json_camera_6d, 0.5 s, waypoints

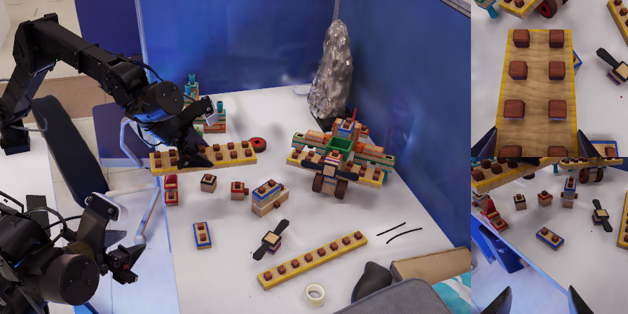R -182 147 766, 53 -13 84, 81 37 -46, 46. L -64 -5 942, 68 47 56, 21 60 -77, 63. Camera 740, 0 -78 -63
{"right": {"position": [-0.182, 0.147, 0.766], "rotation": [0.248, -0.921, -0.300, 0.810, 0.368, -0.457], "gripper": 0.046}, "left": {"position": [-0.064, -0.005, 0.942], "rotation": [0.701, -0.642, -0.311, 0.213, 0.605, -0.767], "gripper": 0.063}}

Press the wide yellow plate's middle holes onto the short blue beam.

{"right": {"position": [-0.182, 0.147, 0.766], "rotation": [0.247, -0.921, -0.301, 0.810, 0.367, -0.457], "gripper": 0.046}, "left": {"position": [-0.073, 0.062, 0.946], "rotation": [0.691, -0.649, -0.319, 0.219, 0.609, -0.763], "gripper": 0.022}}
